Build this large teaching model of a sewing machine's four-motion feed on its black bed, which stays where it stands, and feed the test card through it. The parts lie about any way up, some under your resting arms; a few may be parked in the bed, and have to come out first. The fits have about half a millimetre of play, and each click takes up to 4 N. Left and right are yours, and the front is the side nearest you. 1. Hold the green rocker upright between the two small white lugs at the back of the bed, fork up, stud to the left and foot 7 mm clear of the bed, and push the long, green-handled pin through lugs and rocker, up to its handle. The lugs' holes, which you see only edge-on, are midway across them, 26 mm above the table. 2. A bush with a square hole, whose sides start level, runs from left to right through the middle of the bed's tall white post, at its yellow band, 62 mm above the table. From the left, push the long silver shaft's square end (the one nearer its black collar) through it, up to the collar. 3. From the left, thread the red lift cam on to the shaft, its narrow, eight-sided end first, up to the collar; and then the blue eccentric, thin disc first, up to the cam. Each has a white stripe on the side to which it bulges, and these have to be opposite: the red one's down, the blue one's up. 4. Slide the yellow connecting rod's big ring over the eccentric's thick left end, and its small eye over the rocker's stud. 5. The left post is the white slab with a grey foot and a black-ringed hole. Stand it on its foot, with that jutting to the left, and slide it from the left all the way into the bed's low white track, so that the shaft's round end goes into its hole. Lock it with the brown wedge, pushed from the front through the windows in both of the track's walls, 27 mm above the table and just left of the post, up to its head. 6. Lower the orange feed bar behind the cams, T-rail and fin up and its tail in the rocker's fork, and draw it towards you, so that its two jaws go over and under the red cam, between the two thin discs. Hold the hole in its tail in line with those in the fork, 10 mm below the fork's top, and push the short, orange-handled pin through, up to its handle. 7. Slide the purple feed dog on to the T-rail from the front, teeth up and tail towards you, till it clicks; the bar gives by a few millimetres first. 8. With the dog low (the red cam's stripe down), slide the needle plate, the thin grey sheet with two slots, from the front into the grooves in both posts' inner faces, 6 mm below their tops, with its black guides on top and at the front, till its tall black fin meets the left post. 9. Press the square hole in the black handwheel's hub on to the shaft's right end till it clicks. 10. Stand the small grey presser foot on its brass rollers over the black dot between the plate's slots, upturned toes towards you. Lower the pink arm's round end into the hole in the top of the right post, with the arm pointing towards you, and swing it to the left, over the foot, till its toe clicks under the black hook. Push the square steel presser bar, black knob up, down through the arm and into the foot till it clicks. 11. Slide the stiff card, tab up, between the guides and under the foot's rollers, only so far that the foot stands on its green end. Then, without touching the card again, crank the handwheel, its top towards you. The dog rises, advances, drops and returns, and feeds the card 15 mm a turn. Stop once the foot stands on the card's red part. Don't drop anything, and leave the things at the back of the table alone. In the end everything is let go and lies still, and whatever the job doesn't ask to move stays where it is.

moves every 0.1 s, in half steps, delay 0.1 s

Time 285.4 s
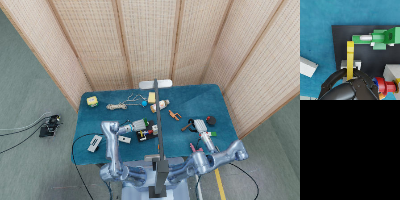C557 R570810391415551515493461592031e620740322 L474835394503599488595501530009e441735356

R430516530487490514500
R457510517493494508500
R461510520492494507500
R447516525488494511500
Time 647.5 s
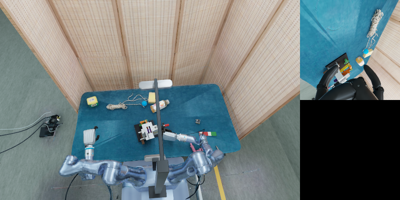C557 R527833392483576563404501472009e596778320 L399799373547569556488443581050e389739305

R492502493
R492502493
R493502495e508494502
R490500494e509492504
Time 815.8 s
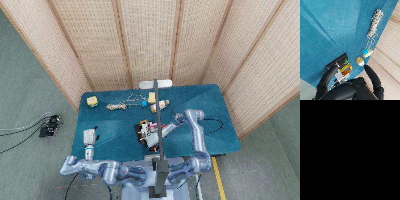C557 R506816346527568432405508470009e561714363 L399799373547569556488443581051e389739305

R503500510495500507496
R501500511
R503502510497500499496
R502502508
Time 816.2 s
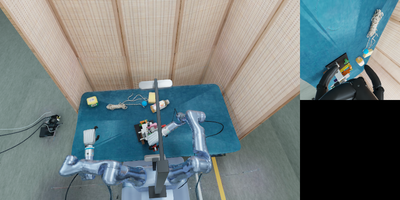C557 R506816349522567429404501471009e563719364 L399799373547569556488443581051e389739305

R500502509497498499496
R500502509
R502502508498500497496
R504502503
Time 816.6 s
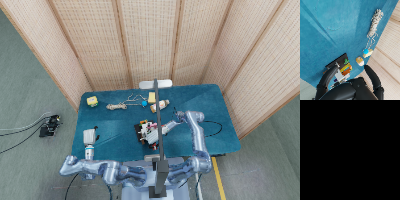C557 R505815351523566428404501471009e562720365 L399799373547569556488443581051e389739305

R505504502
R504506500
R504504500
R504504500
R504504500
R503504501
R503504501
R503502501
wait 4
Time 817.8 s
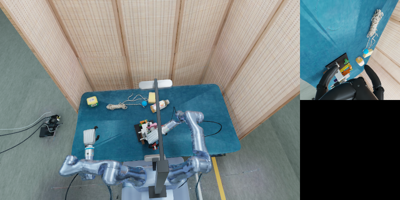C557 R505816351523565428404501471009e562720365 L399799373547569556488443581051e389739305

R500502504
R499502507
R499500510
R499500510
R497500511
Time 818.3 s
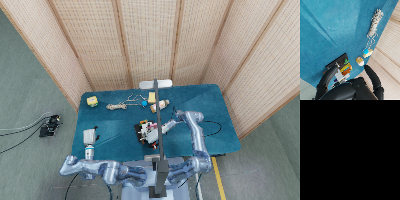C557 R505816352523565428404502471009e561721365 L399799373547569556488443581051e389739305

R497500511
R497500511
R497500511
R497500511
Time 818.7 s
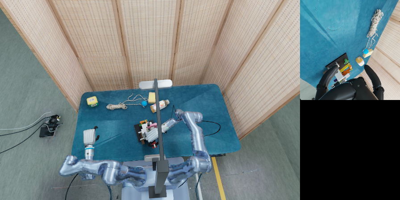C557 R504816354523565428404502471009e560722365 L399799373547569556488443581051e389739305

R497500511
R500500500
R500500500500500500496
hold
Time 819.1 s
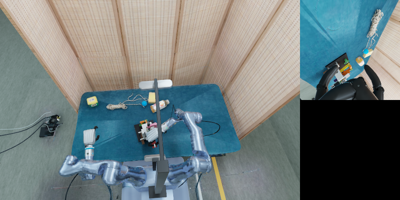C557 R504816354524565428405502470009e560722365 L399799373547569556488443581051e389739305

hold
hold
hold
R497500504
R497498506
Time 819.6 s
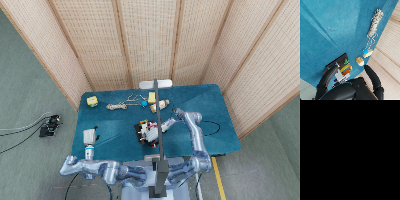C557 R505816355524564427405502470009e560723365 L399799373547569556488443581051e389739305

R497498506
R497500506
R497500506
R497500506
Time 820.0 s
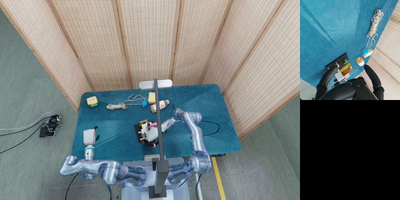C557 R505816355524564427405502470009e559723365 L399799373547569556488443581051e389739305

R497498506
R497498506
R497498506
R497498506
R497498506
R497498506
R497498504
R498498501
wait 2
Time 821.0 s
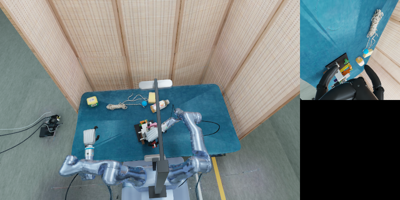C557 R505816355524564427405502470009e559723365 L399799373547569556488443581051e389739305

hold
hold
R497498499
R499500498
hold
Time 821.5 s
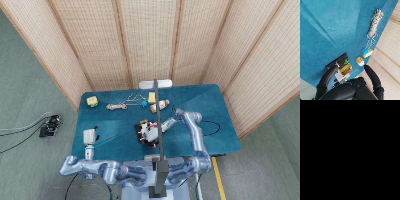C557 R505816355524564427405502470009e560722365 L399799373547569556488443581051e389739305

hold
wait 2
R499498494
R501498490
R504500491498500505496
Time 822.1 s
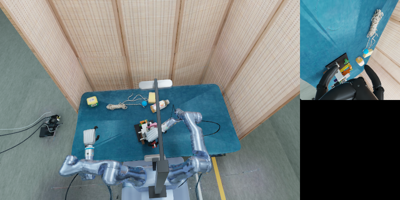C557 R504816354524565428404502471009e560722365 L399799373547569556488443581051e389739305

R505504493499500510496
R503504494497500506496
R502502492
R502502492
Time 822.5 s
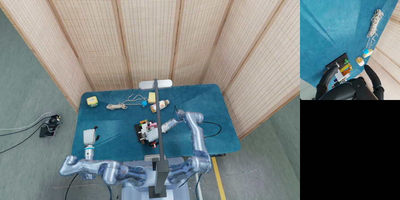C557 R505816354520566427404498471009e562724365 L399799373547569556488443581051e389739305

R503502494
R503500494
R503500494
R503502494
R503502494
R503502494
R502502492
R502502492
R503502494
R503500494
R503500494
R503502494
R503502494
R503500494
R503500494
R503502494
R502502495
R502500495
R503500494
R503500494
R502500495
R502500495
R502500495
R501500497
R500502500
R501502502
R501502502
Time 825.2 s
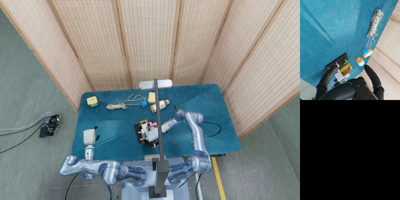C557 R505816354520565427404498471009e562724365 L399799373547569556488443581051e389739305

R500500504
R498500505
R498502505
hold
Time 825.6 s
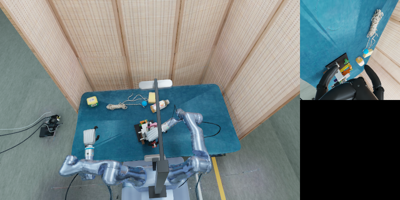C557 R504816356521565427404497471009e561725365 L399799373547569556488443581051e389739305

hold
hold
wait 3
R500500500
R498500505
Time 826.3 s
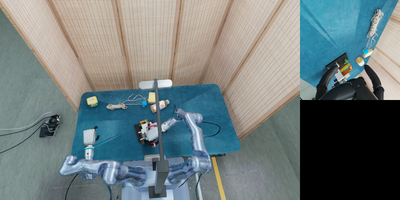C557 R504816356521565427404497471009e561726365 L399799373547569556488443581051e389739305

R498500508
R498500508
R498500508
R498500508
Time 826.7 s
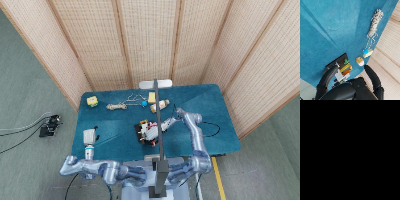C557 R504816357520565427404498471009e560726365 L399799373547569556488443581051e389739305

R499500507
R499500507
R498500508
R500500500
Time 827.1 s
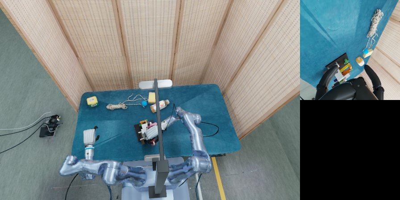C557 R503816360520565427404498471009e560728365 L399799373547569556488443581051e389739305

R500500500
hold
hold
hold
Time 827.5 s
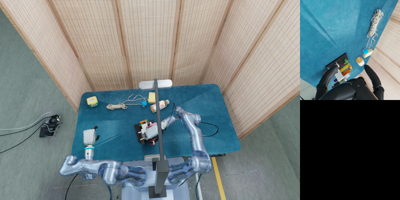C557 R503816360520565427404498471009e559728365 L399799373547569556488443581051e389739305

hold
R500500500
R499500503
R497500506
R498500508
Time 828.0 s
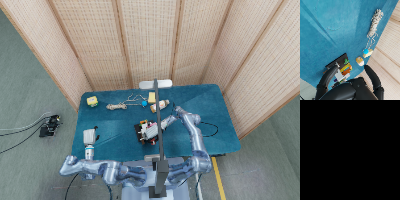C557 R503816361521565427404498471009e559729365 L399799373547569556488443581051e389739305

R497500506
R498500505
hold
hold
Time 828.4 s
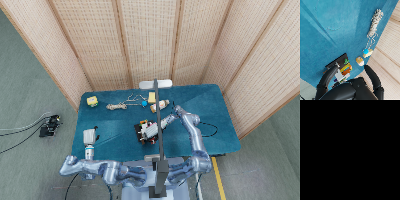C557 R502816362521565427404498471009e558730365 L399799373547569556488443581051e389739305

hold
hold
R499502498504500500496
R500504496511500499496
R498504497512500498496
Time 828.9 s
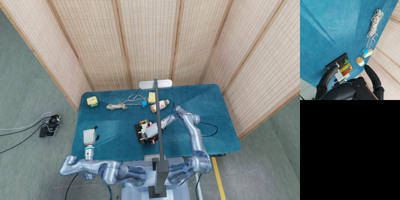C557 R503817361521567429405499470009e559729365 L399799373547569556488443581051e389739305

R497502502512502498496
R497500504509502500496
R497496504
R497496504
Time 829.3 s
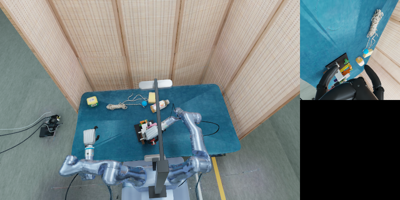C557 R503817360522571433404502470009e559724365 L399799373547569556488443581051e389739305

R498498505
R498498505
R497498504
R497498504
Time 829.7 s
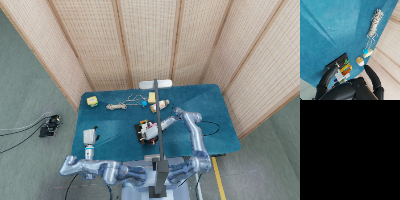C557 R503817361522571433404502471009e559724365 L399799373547569556488443581051e389739305

R497498504
R497498504
hold
hold
hold
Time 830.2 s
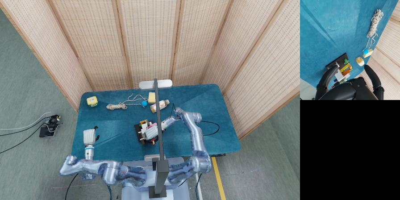C557 R503817361522571433404502471009e559724365 L399799373547569556488443581051e389739305

hold
R498498501500500500525
R500498500500500500525
R500500500500500500515
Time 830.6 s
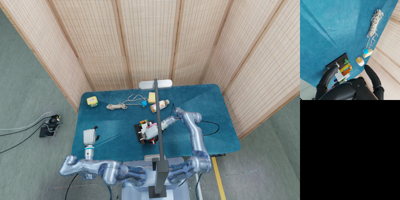C557 R502817361522571433404502471016e559724365 L399799373547569556488443581051e389739305

hold
hold
hold
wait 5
R498472505500500500540
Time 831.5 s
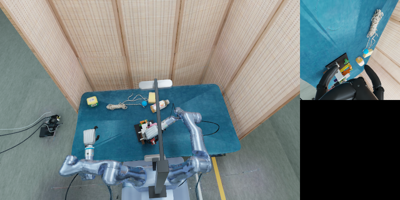C557 R502817361522571433404502471023e559722365 L399799373547569556488443581051e389739305

R495444512500500500540
R495420528509494504540
R501414534517490506533
R508418539527488508522
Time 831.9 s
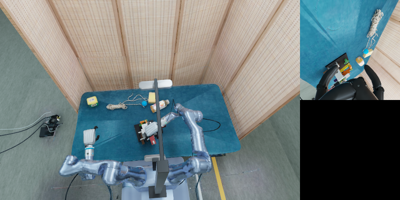C557 R502803366522575438405501468081e560713363 L399799373547569556488443581051e389739305

R511426540534486508509
R511432540534484508500
R509436541534484508500
R510450538534482508500
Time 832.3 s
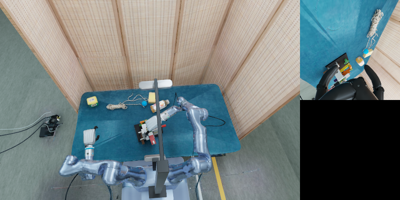C557 R504791373522588458409504460087e563702359 L399799373547569556488443581051e389739305

R508460539534482508500
R510468538533484507500
R508470539533484507500
R508474539533482507500
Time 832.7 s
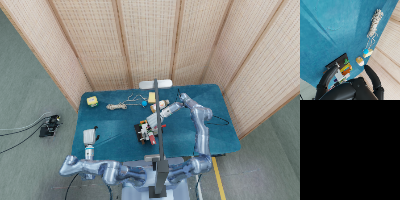C557 R506782382520597487415511449087e566695356 L399799373547569556488443581051e389739305

R509476541533482507500
R511476540533482507500
R510476538533484507500
R509476536532484505500
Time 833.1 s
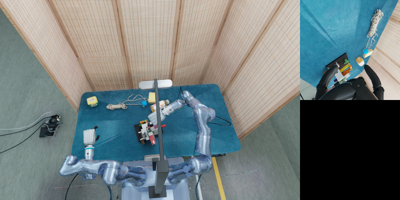C557 R507778391515598514421521442087e569693354 L399799373547569556488443581051e389739305

R509478536532482505500
R507478537534482504500
R508478535533482502500
R507478533533482502500
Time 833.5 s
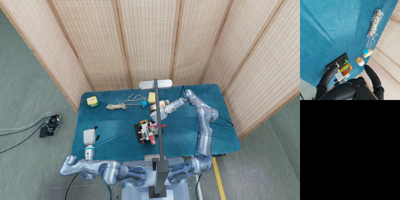C557 R508774397509593536428531438087e571692353 L399799373547569556488443581051e389739305

R509480532533482502500
R509480532531482503500
R508480527531480503500
R508478527533480502500
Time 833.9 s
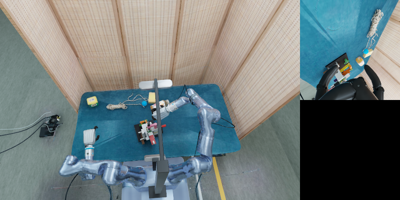C557 R509770403501581558436545438087e573691352 L399799373547569556488443581051e389739305

R507480526532482500500
R507482526532482500500
R507482521532480500500
R509484520532480500500
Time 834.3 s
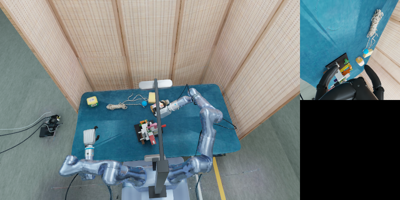C557 R510766408490565575445559441087e576691351 L399799373547569556488443581051e389739305

R508484518532480500500
R509486516531480499500
R508484514531480499500
R508486514531480499500
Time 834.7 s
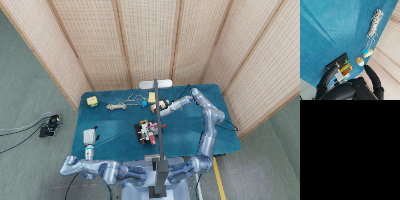C557 R511763412477546586454572449087e578691351 L399799373547569556488443581051e389739305

R507490512532480496500
R508492510532480496500
R508492507530480497500
R510496506530480497500
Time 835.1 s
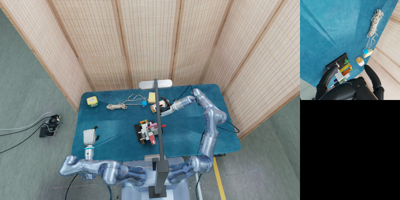C557 R512761414463525589462584461087e581692350 L399799373547569556488443581051e389739305

R509496504530478497500
R510500501529478495500
R510502501529478495500
R510506497529478495500
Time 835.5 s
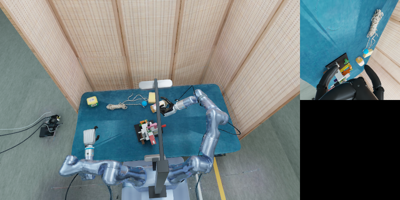C557 R514760414449506586470592475087e583693350 L399799373547569556488443581051e389739305

R510508497528478493500
R510510494528478493500
R510510494530478492500
R512516493528478493500
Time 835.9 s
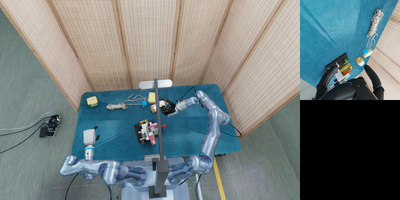C557 R516762413433490573478597494087e586695350 L399799373547569556488443581051e389739305

R512516493528478493500
R514522492527478492500
R513524490527476492500
R514528488527476492500
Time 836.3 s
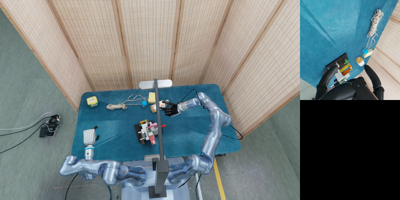C557 R518766411420480557483598511087e589697350 L399799373547569556488443581051e389739305

R517530489527476492500
R518532488526476490500
R518536488526476490500
R519538489526476490500
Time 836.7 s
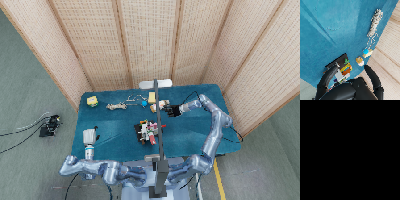C557 R521771408411476539485595526087e591701351 L399799373547569556488443581051e389739305

R520542487526476490500
R523546487526476490500
R524550486525476488500
R524556486525476488500
